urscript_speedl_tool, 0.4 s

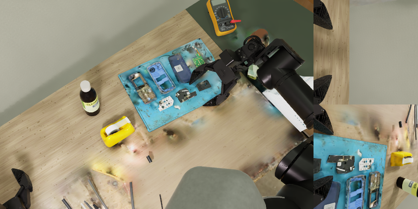R 135 969 495, -69 67 -30, -48 -11 87, 86. L -454 887 192, -59 30 75, 79 0 62, 92. Camera 975, 0 90 43, 100 0 0

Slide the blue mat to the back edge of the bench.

speedl(in_tool([-0.003, 0.035, 0.002, 0.06, 0.00, -0.05]), a=5) # right
rq_move(22) # right
speedl(in_tool([0.000, 0.000, 0.000, 0.00, 0.00, 0.00]), a=5) # left
rq_move(0) # left
